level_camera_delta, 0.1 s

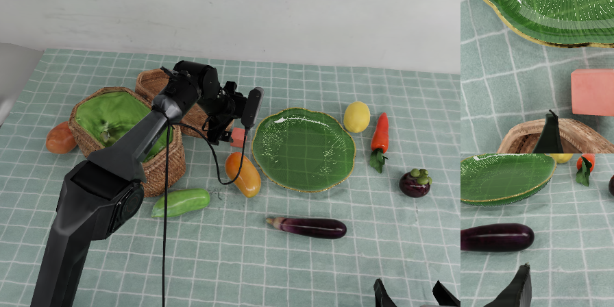R 299 622 152, -1 38 93, 100 9 -3, 99. L 6 655 531, 31 92 26, -29 35 -89, 65. Camera 739, 0 82 57, 100 0 0

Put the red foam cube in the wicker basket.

R500500500 L508522510500500500501
